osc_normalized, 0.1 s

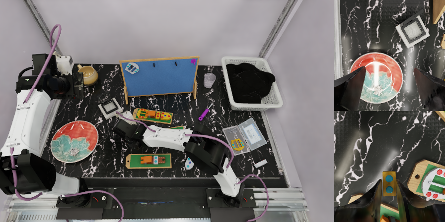R 248 109 40, 50 26 -83, 53 -85 6, 20. L 361 346 248, 64 3 -77, 5 -100 0, 77. Camera -124 -21 889, 54 -2 -84, 0 -100 2

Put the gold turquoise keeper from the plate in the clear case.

[0.088, -0.152, 0.018, -0.010, 0.014, -0.139, 0.82, 0.000, 0.000, 0.000, 0.000, 0.000, 0.000, -0.85]
